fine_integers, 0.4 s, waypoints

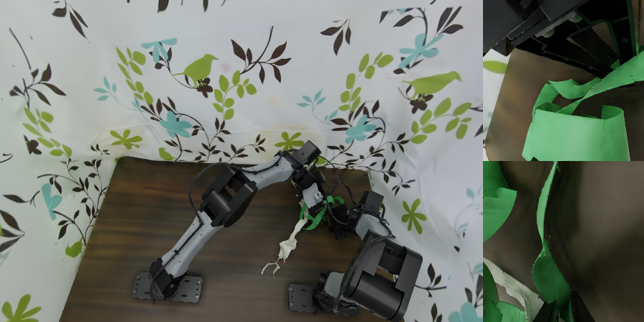R 251 -260 22, 44 32 -84, -77 -35 -53, 10. L 309 -255 58, -26 -74 -62, -36 67 -65, 9. Camera -110 17 898, 55 2 -84, 7 -100 2
25074,-25964,2155,-22052,13674,-2817,1024,30925,-25456,5782,3315,-25046,10862,945

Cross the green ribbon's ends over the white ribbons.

25074,-25964,2355,-22151,13596,-2783,0,31311,-25228,4982,3299,-25014,10870,0
